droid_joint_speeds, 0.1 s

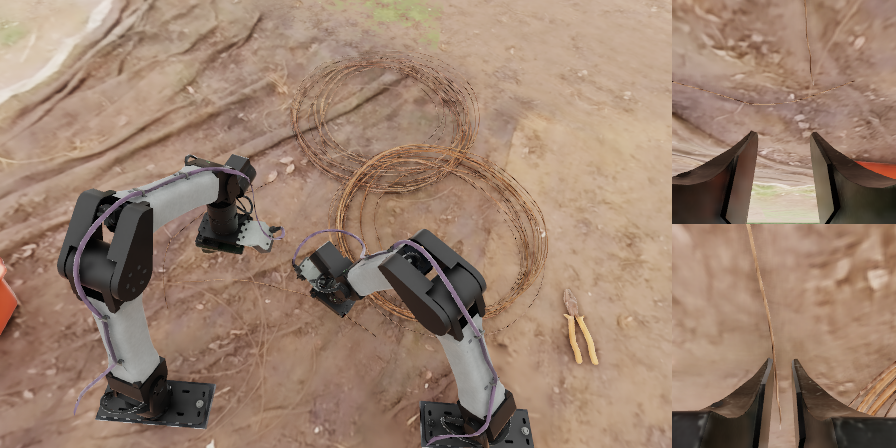R joints 47 127 62 -6 -3 -14, 264 -29 217, 19 27 -94, 87 -49 4, 14. L joints -15 111 78 -59 -8 79, 340 275 371, 0 14 -99, -100 8 1, 43. Camera -102 -26 1157, 55 2 -84, 7 -100 3

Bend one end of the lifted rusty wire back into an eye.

[-0.01, -0.04, -0.02, -0.01, 0.00, 0.00, 0.92, 0.00, 0.00, 0.00, 0.00, 0.00, 0.00, 0.54]
